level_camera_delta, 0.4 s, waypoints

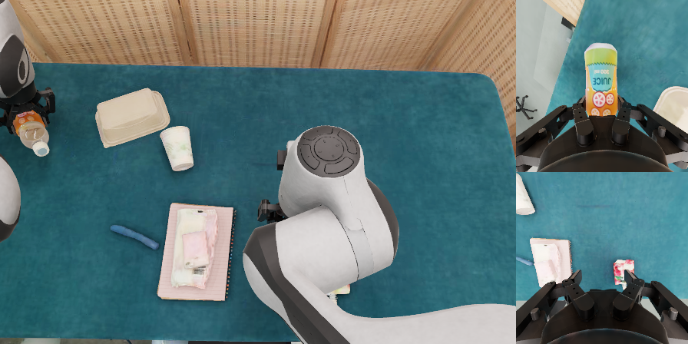R 82 693 172, 0 100 1, 100 0 -3, 85. L -529 775 422, -24 95 -21, 80 32 52, 56. Camera 865, 1 93 37, 100 -1 0

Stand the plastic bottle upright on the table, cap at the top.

R568482507499505500500 L490483498480517505461
